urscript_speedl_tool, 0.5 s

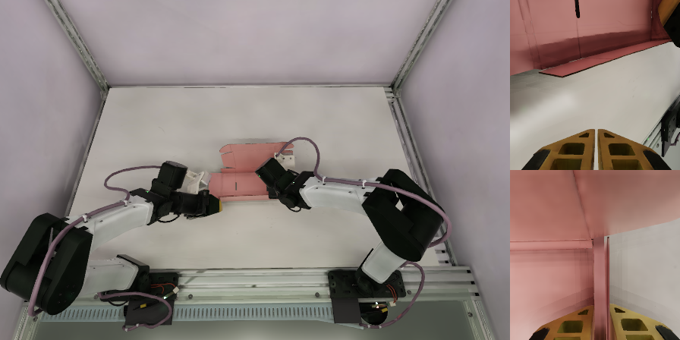R 84 814 411, -1 81 58, 100 -1 2, 6. L -105 792 316, 75 65 13, 67 -74 -11, 0. Camera 852, 0 87 49, 100 0 0

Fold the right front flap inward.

speedl(in_tool([0.000, 0.000, 0.000, 0.00, 0.00, 0.00]), a=5) # right
rq_move(248) # right
speedl(in_tool([-0.005, -0.005, -0.002, 0.00, 0.03, -0.14]), a=5) # left
rq_move(255) # left
